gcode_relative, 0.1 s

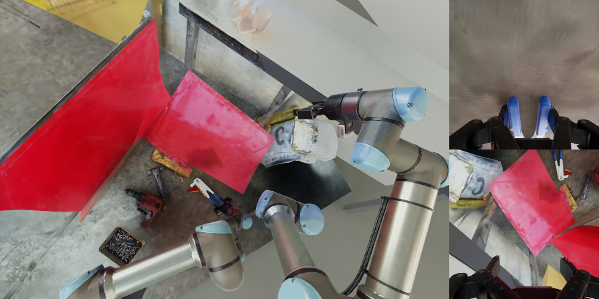R 377 -459 863, 48 1 -88, -1 100 1, 88. L 205 -219 19, 50 15 -85, -28 96 0, 59. Camera 228 62 1422, 20 -32 -93, -43 -88 21

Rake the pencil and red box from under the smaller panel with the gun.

T2 G91 G1 X-2.2 Y-4.6 Z0.0 A-0.1 B0.2 C-1.8 S19.8
